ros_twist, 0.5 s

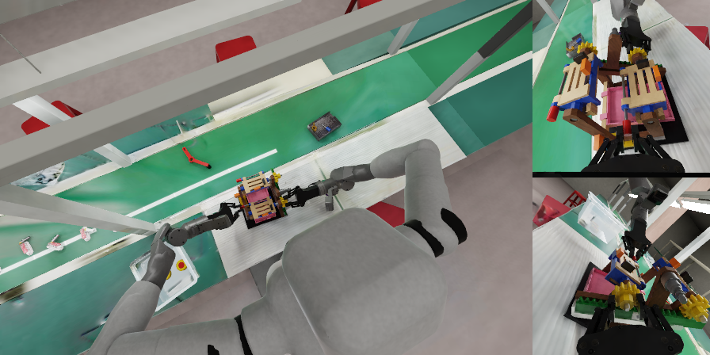R 256 -64 81, 13 99 0, 71 -9 70, 29. L 312 118 100, 5 -89 -45, -94 11 -32, 12. Camera 129 95 1014, 26 -13 -96, -45 -89 0

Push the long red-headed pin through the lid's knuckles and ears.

right_twist: {linear: {x: 0.000, y: 0.000, z: 0.000}, angular: {x: 0.00, y: 0.00, z: 0.00}}
right_gripper: {position: 0.029}
left_twist: {linear: {x: -0.001, y: -0.014, z: 0.000}, angular: {x: 0.00, y: 0.00, z: 0.00}}
left_gripper: {position: 0.008}
